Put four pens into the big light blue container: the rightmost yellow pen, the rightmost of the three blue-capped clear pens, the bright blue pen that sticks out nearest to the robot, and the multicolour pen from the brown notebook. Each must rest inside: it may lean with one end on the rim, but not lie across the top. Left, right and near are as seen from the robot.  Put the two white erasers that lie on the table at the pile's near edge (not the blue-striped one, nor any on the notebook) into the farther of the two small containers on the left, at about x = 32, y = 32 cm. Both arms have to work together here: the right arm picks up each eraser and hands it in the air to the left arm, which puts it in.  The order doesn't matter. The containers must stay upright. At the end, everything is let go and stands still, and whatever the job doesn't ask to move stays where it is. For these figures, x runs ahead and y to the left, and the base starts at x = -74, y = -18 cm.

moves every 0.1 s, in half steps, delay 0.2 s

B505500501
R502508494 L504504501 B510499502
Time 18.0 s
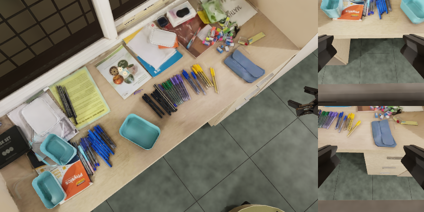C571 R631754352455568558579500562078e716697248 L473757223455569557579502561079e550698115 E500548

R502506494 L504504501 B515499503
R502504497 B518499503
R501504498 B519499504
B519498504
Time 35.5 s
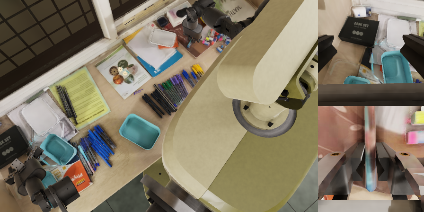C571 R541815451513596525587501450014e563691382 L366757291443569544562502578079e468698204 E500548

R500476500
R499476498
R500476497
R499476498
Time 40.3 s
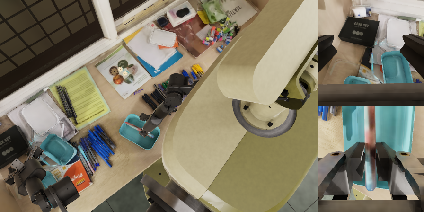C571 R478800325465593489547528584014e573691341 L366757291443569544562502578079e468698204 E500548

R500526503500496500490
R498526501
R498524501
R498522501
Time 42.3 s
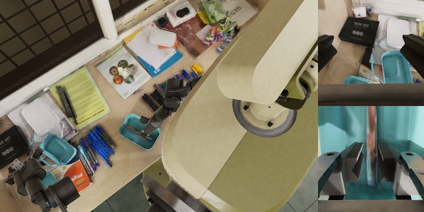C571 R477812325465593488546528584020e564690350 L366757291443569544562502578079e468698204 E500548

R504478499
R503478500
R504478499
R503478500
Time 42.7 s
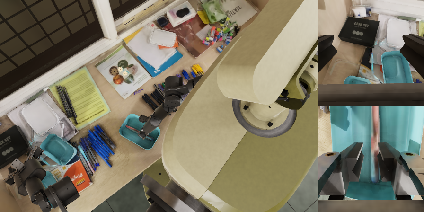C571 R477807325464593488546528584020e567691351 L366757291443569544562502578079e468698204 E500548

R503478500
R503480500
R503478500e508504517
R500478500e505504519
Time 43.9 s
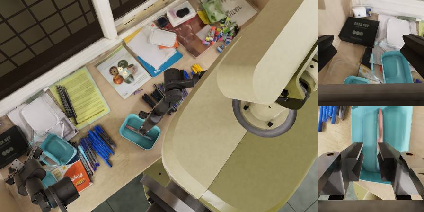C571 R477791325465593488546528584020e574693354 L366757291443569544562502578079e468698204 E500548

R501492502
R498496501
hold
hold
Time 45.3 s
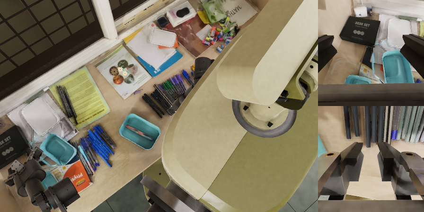C571 R520806355479598504579515560020e603695356 L366757290442569544562502578079e468698204 E500548

R612498573513514490500e565478506
R545498529505504496500e525490503
R509500505
hold
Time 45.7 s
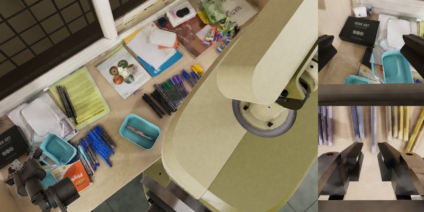C571 R553809376490598518589501546020e623691358 L366757291443569544562502578079e468698204 E500548

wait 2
R500504500496500498500
R502506499494500495500
R503512498487498493500
R505516496480496490500
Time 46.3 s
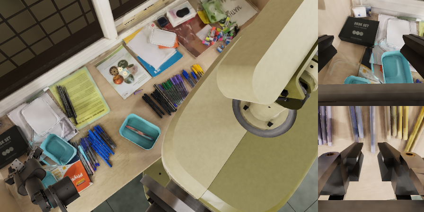C571 R552809376490598516589501545020e623691359 L366757291443569544562502578079e468698204 E500548

R504518502483498491500
R501520502484498492500
R500520500489500496500
R498520501495500496500
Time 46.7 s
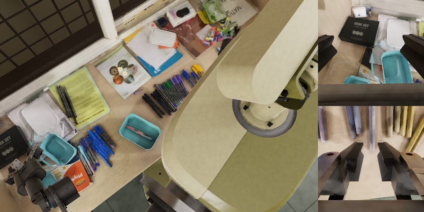C571 R553813376497600504588501547020e619693366 L366757291443569544562502578079e468698204 E500548

R500518500
R502514499
R500508500
R497504500
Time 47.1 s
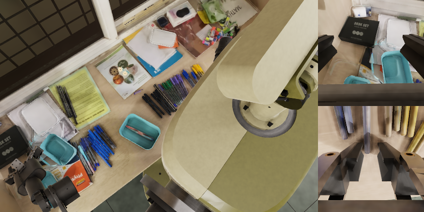C571 R555817376500600500588500547020e615694369 L366757291443569544562502578079e468698204 E500548

R498502501501500502480
R500502500501500502480
R503500498500500500488
R499494498500500500494
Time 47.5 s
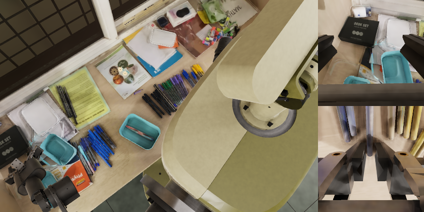C571 R553817377499600501588501547010e615694369 L366757291443569544563502578079e468698204 E500548

R500500500500500500494 B500500500
R500500500500500500494
R509504498
R504502499
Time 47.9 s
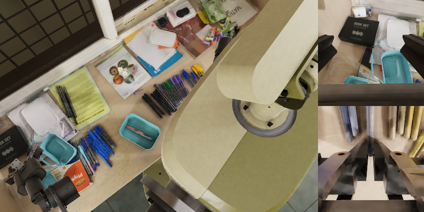C571 R553817376498600501588501547007e615694368 L366757291443569544563502578079e468698204 E500548

hold
hold
R499500498500500500514
R499500498500500500509
R500500500500500500508
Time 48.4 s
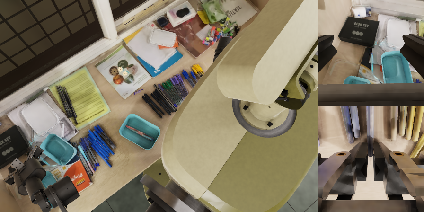C571 R553817377498600501588501547007e615694368 L366757291443569544563502578079e468698204 E500548

hold
hold
hold
hold
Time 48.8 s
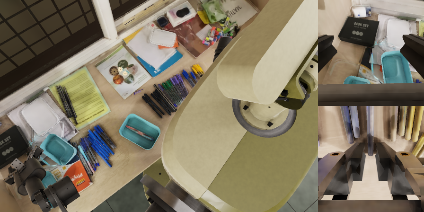C571 R553817377498600501588501547014e615694368 L366757291443569544563502578079e468698204 E500548

R502500499
R502502499
R502504499
R502502496
hold
R502502499500500500486
R500502500500500500486
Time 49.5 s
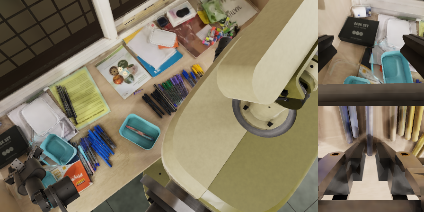C571 R553817377498600501588501547014e615694368 L366757291443569544563502578079e468698204 E500548

R500500500500500500493
R500500500500500500494
R502500499500500500494
R500496500
R498492501
R502486499
R502478499
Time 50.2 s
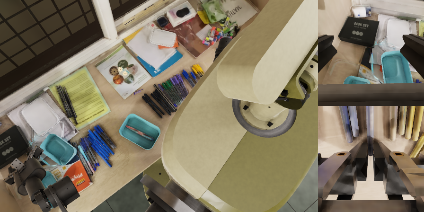C571 R553817376498600501588501547007e615694368 L366757291443569544563502578079e468698204 E500548

R503476500
R503476500
R503476500
R503478500
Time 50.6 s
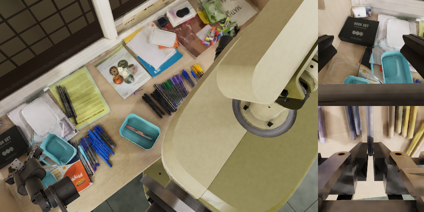C571 R553812376498600501588501547007e617693369 L366757291443569544563502578079e468698204 E500548

R502484499
R502490499
R500496500
hold
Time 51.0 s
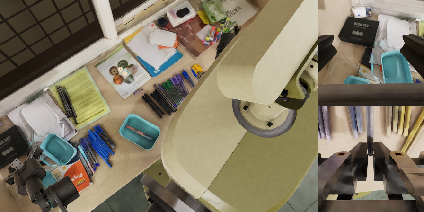C571 R553808376498600501588501548007e619693369 L366757291443569544563502578079e468698204 E500548

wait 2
R486502485497498500494e489504496
R438506447490488503494e452514484
R373504399482476509494e407522471
R325490360475466514494e372520463
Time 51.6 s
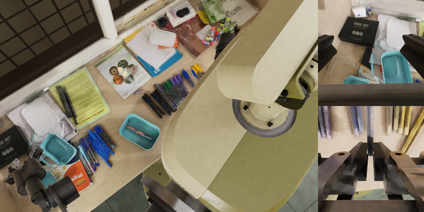C571 R549809372498600498586503551007e612694367 L366757291443569544563502578079e468698204 E500548

R291464333475456520494e347510460
R289438327477450523494e342494460
R313422341482450522494e355480463
R355424372486458518494e384474471
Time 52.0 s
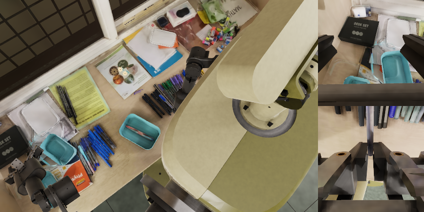C571 R509803338490597478564523573007e587696360 L366757291443569544563502578079e468698204 E500548

R415448419494474512494e430480481
R467478467496490505494e474492492
R495496496
hold
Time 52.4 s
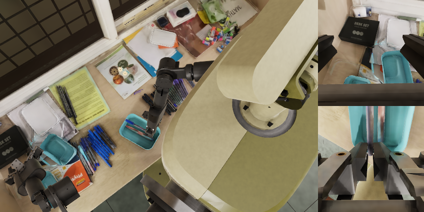C571 R488791320486594470545533583007e569692356 L366757291443569544562502578079e468698204 E500548

hold
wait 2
R500504500
R502508499502500499494
R500514500
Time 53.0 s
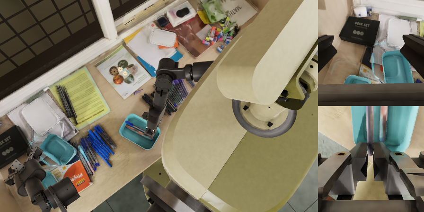C571 R488792319486594469544533583007e568692355 L366757290443569544562502578079e468698204 E500548

R498518501503502500494
R500522503504502499494
R498524501e484496512
R500522500502502499494e484496515
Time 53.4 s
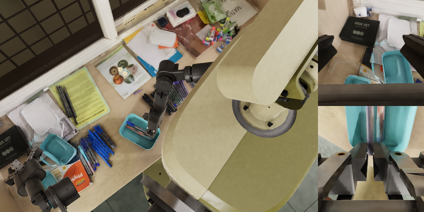C571 R489795320487595471545531584007e567692355 L366757290443569544562502578079e468698204 E500548

R498522501503502498494
R500524503
R498522501503500500494
R498522501
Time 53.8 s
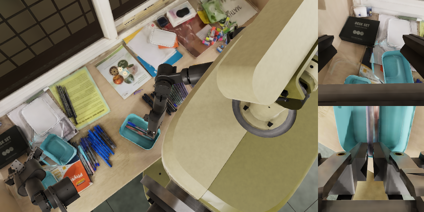C571 R490801320489596473547529584007e564691356 L366757290443569544562502578079e468698204 E500548

R497522500
R497522500
R497522500e477490510
R498522501e476490511
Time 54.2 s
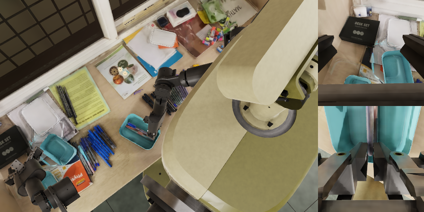C571 R490806320489596474547528584007e561689356 L366757290443569544562502578079e468698204 E500548

R497522502
R499514498
R500508500
R498504501500500500514
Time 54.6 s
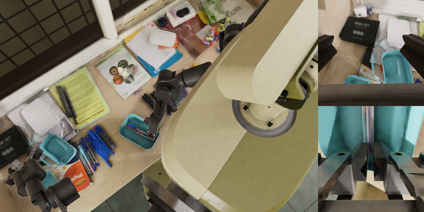C571 R490811320489596474547528584007e556688357 L366757290443569544562502578079e468698204 E500548

R497502500500500500509
R499500498500500500507
hold
hold
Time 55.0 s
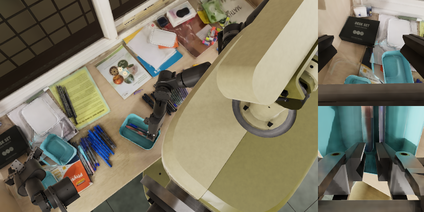C571 R489811320489596474547528584014e555687357 L366757290443569544562502578079e468698204 E500548

hold
R500496500
R500494500
R502486499
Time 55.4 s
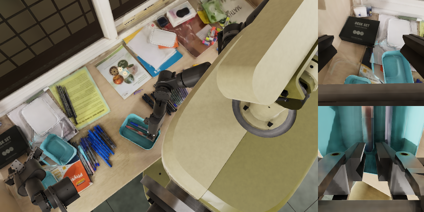C571 R489811320488596474547528584014e555687357 L366757290443569544562502578079e468698204 E500548

R501480502
R501480502
R502480499
R502478499
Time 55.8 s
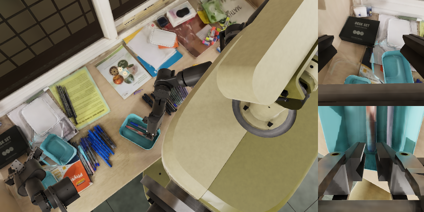C571 R488808320488596474547528584014e558688358 L366757290443569544562502578079e468698204 E500548

R503476500e511506517
R503478500e507504520
R500478500
R500478503
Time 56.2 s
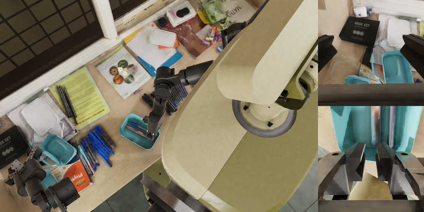C571 R489803320488596474547529584014e561690359 L366757290443569544562502578079e468698204 E500548

R501478502
R501478502
R502476499
R502476499
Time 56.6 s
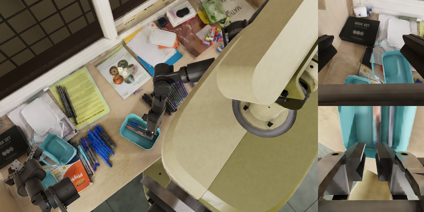C571 R488798320488596474547528584014e563690361 L366757290443569544562502578079e468698204 E500548

R501478502
R501478502
R501478502
R502486499e499500516
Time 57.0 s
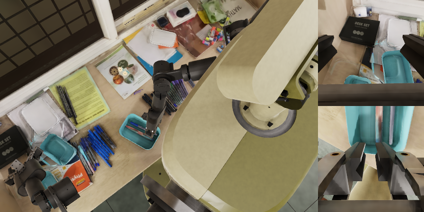C571 R488793320488596474547528584014e564691362 L366757290443569544562502578079e468698204 E500548

R503492500e497498515
R501496502
hold
hold
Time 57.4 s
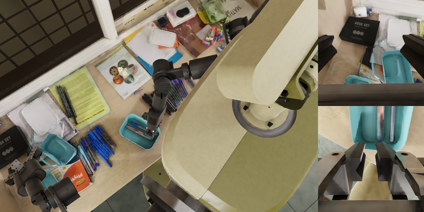C571 R489790320488596474547529584014e565691364 L366757290443569544562502578079e468698204 E500548

hold
R508506504500506497500e509504498
R535526519501520494500e539514495
R572548541501536492500e581524493
R614566566506552488500e618528490
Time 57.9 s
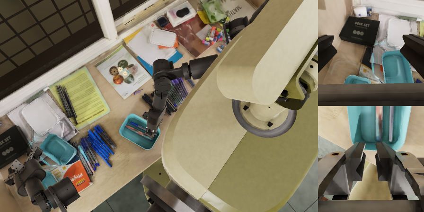C571 R490791321488596474550528582014e568692364 L366757290443569544562502578079e468698204 E500548

R649572585510560487500e643520486
R684572606516562485500e662506484
R701554618521558484500e662488484
R713536619525552486500e660472485
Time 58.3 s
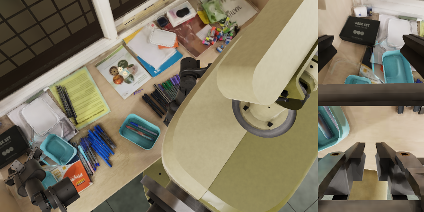C571 R516804336488598484581519556014e592696361 L366757290443569544562502578079e468698204 E500548

R700512619527544489500e647460491
R669494602527532492500e622454495
R628486571519522495500e589460497
R574488547512510496500e551474501
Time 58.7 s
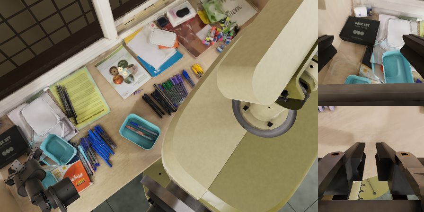C571 R557810362495600506597504523014e623691359 L366757290443569544562502578079e468698204 E500548

R529494518504504499500e518490501
R504498502
hold
hold
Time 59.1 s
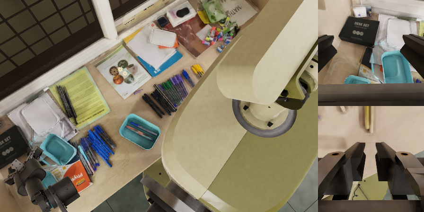C571 R571808370497599514599501515014e634686358 L366757291443569544562502578079e468698204 E500548

hold
R500504500
R498506501497500500500
R500510503493500498500
R502514503492500499500
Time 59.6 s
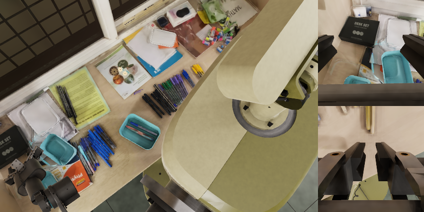C571 R570809370496599513599502515014e634686359 L366757291443569544562502578079e468698204 E500548

R501512504494500499500
R500510503494500499500
R498510501494500499500
R500510503494500499500
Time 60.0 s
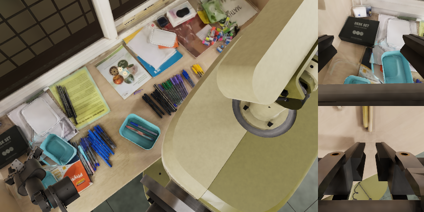C571 R571811370498600508599501515014e633687362 L366757291443569544562502578079e468698204 E500548

R500508503494500499500
R500508503
R500508503497500500500
R500506503496500498500
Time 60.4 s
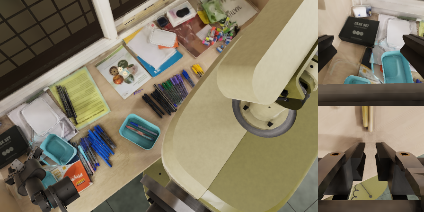C571 R571813371498600504599501514014e632688365 L366757291443569544562502578079e468698204 E500548

R500506503
R501508502497500500500
R501506502
R498506504
